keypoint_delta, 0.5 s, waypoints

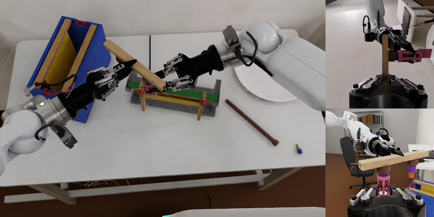R -35 703 371, -92 26 -30, -31 0 95, 25. L -71 643 402, 80 0 60, 0 100 0, 14. Camera 1081, 0 91 40, 100 0 0

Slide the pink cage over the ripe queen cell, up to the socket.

R500492500492500525508499476 L500500500500485500500513500
